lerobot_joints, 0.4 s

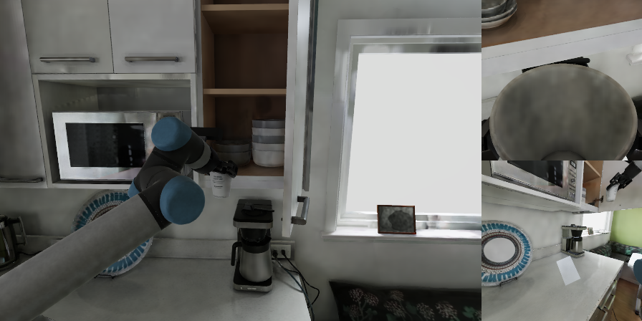R joints -238 -132 107 -120 -60 -20, 382 -120 608, 80 -33 -50, -37 -93 0, 72. Camera -419 -169 803, 98 -1 -19, -1 -100 0
{"j1.pos": -237.7, "j2.pos": -131.5, "j3.pos": 107.0, "j4.pos": -120.2, "j5.pos": -59.6, "j6.pos": -19.8, "grip.pos": 85}

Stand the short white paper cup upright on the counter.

{"j1.pos": -237.6, "j2.pos": -131.3, "j3.pos": 107.4, "j4.pos": -120.7, "j5.pos": -59.7, "j6.pos": -19.7, "grip.pos": 85}
